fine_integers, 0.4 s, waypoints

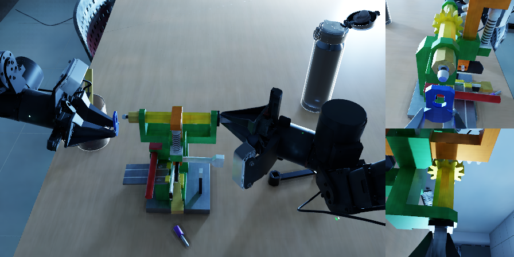R 469 -78 167, 48 88 -1, 2 0 100, 10. L 466 128 141, 1 -95 -30, -100 -2 5, 23. Camera -58 -41 600, 75 3 -65, 5 -100 0
46905,-7841,16694,5170,19496,19383,994,46615,12753,14078,14643,-13796,10222,2348

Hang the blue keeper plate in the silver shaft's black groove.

46885,-7847,16692,5189,19493,19384,0,46648,12132,15011,14258,-13638,10517,0
